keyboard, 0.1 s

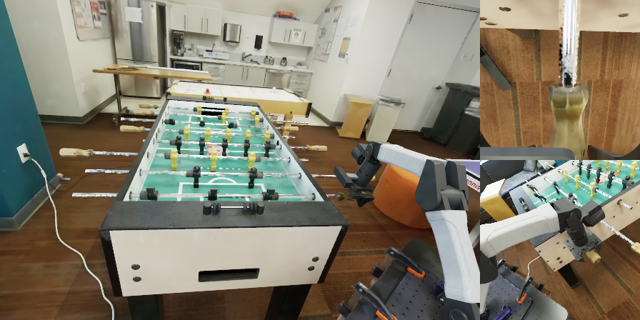R 547 541 769, -11 98 14, -15 -15 98, 63. Camera 607, 5 47 88, 99 -11 0

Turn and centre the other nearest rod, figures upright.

> x1
